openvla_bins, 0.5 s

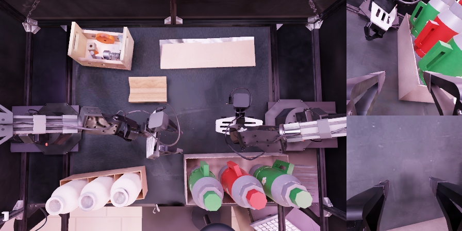R 237 20 797, 16 -20 97, 99 1 -17, 57. L 21 86 693, 90 25 36, -3 86 -51, 57. Camera 857, 0 -7 -100

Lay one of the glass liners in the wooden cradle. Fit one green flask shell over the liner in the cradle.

126 135 126 109 135 139 228 114 136 115 134 145 144 253
